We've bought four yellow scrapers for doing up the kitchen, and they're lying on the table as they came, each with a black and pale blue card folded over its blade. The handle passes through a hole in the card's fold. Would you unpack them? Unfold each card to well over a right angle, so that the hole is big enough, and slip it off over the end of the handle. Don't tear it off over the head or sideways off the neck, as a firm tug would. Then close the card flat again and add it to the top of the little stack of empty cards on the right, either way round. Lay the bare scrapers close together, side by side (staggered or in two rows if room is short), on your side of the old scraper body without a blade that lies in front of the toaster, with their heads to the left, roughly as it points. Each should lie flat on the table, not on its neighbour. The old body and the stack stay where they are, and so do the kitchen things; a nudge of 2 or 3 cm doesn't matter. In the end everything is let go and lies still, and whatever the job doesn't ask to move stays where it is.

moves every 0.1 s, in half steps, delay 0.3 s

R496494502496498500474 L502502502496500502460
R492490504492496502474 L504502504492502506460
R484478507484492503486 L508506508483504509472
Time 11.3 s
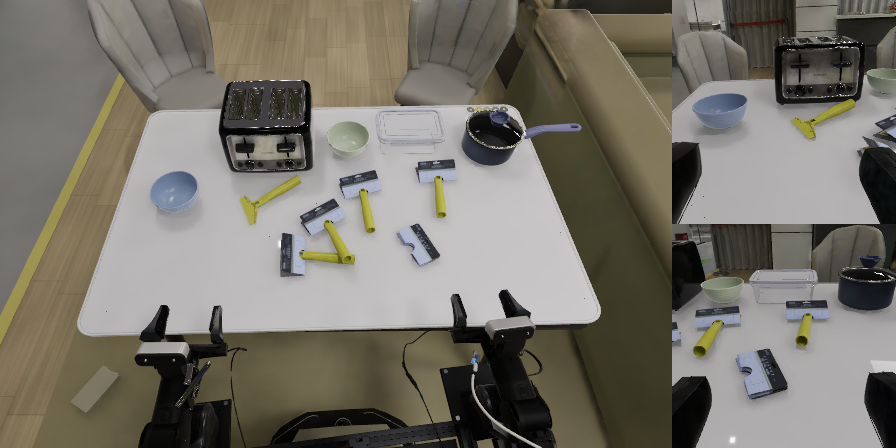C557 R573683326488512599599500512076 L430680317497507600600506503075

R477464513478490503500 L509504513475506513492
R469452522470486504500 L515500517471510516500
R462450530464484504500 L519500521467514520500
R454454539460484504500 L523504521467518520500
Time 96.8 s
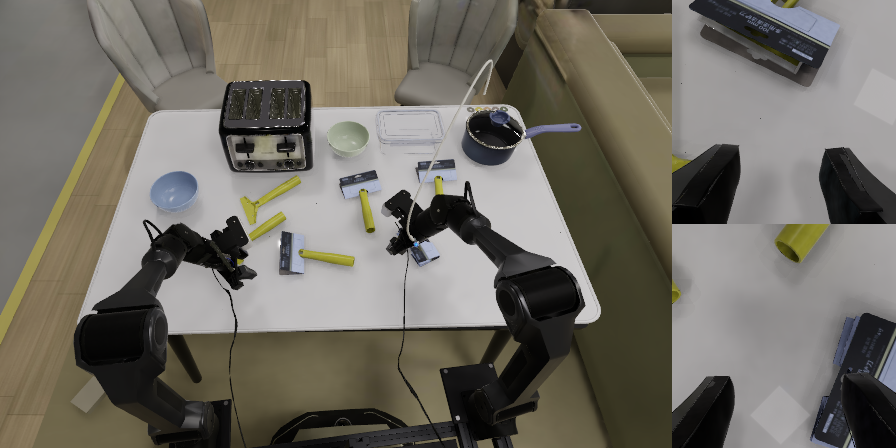C557 R537707370469593520566506575056 L449708352542588521545500411040

R418482503515464519500 L505516478492504504500
R420484499511466519500 L503512484492502502500
R420486497511466519500 L501504488494502500500
R442482503509480517500 L501504490494502500500
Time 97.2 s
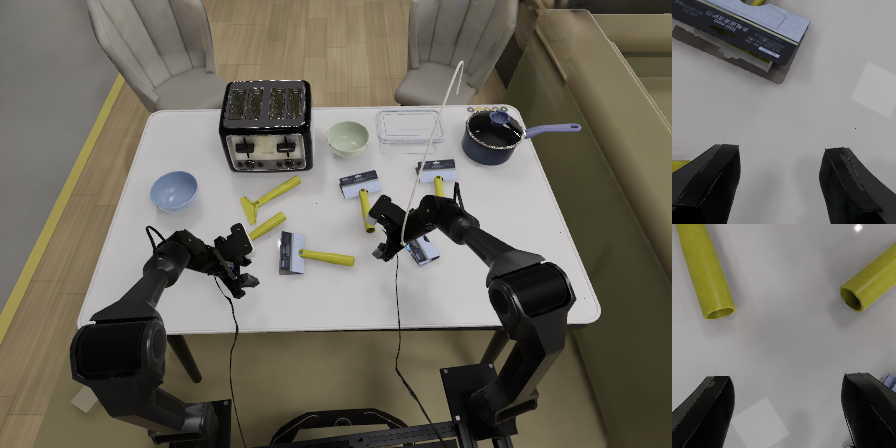C557 R527707368461591516546504589056 L451708349542589520543500410040

R446482503507482514500 L501506488494502500500
R448480503507484514500 L503508488494502500500
R454480503505490514500 L503508488494502500500
R458478504505492516500 L501510488494502500500
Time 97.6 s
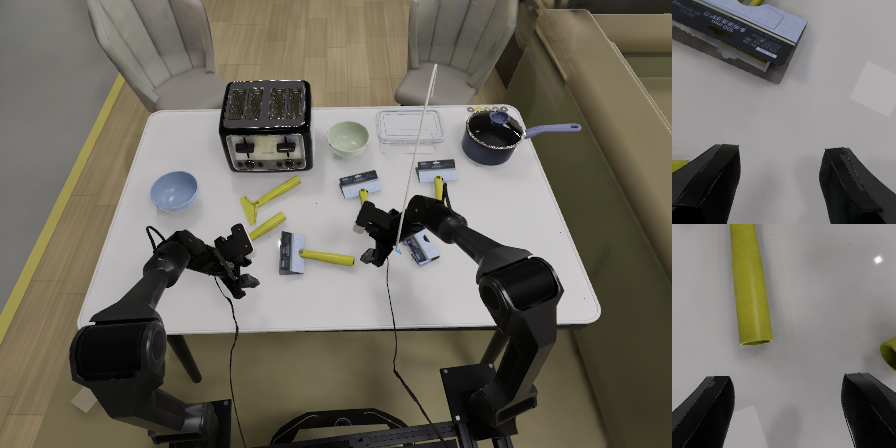C557 R519709366455589511528503596056 L451707349542589520543500410040

R458478504505492516500 L501510488494502500500
R464476506505494514500 L503510488494502500500
R466476506503496514500 L503510488494502500500
R468476506503498514500 L503510488492502500500
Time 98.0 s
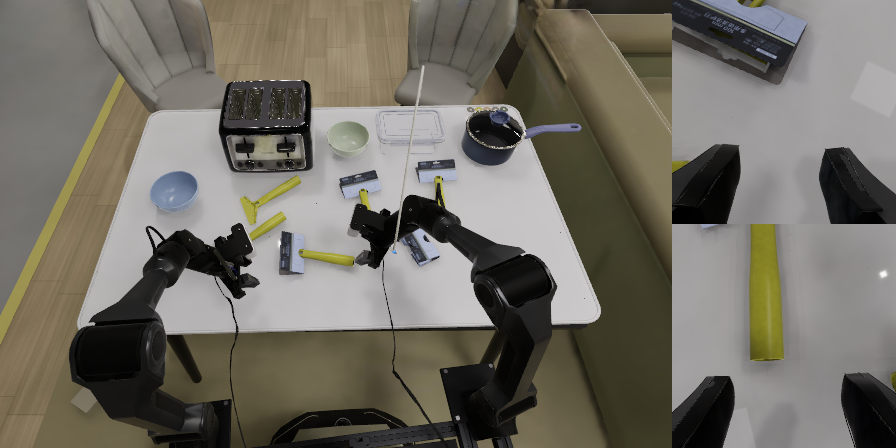C557 R515709366453588509520501598056 L451707349542589520543500410040

R472476506501502514500 L501510488492502500500
R474476506501504514500 L503510488492502500500
R480480505501504512500 L501510490494502500500
R484484503502502508500 L501510490494502500500
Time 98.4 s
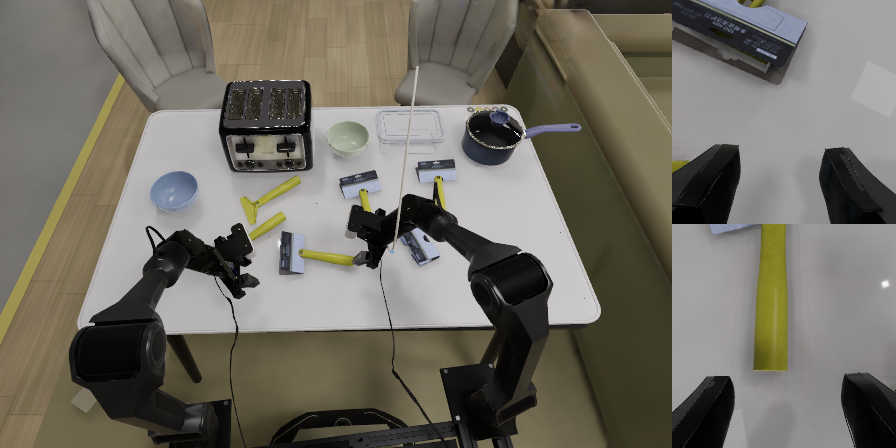C557 R514709366452587507517501599056 L451707349542589520543500410040

R486488499500502506500 L501510490494502500500
R490492497498502506500 L501510490494502502500
R488490499500502506500 L501510490494502502500
R486488501500504508500 L501510490494502500500
